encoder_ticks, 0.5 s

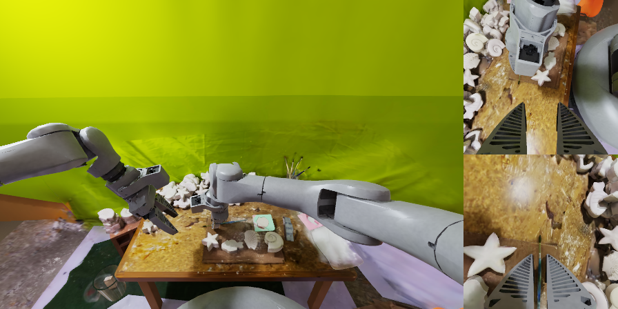R joints 11 -8 -84 -79 -13 -56 57, 559 102 26, 28 16 -95, 93 18 31, 23. L joints -2 82 55 -122 -32 46 -61, 451 219 161, 11 -42 -90, -97 -25 0, 60. Base. Camera 34 23 661, 86 0 -51, 0 -100 -1
2175,1956,1094,1145,1900,1406,2695,23,2030,2977,2669,665,1680,2567,1357,60,0,0,2048

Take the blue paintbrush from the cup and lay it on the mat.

2180,1956,1091,1147,1907,1410,2692,25,2030,2977,2669,665,1680,2567,1357,62,0,0,2048
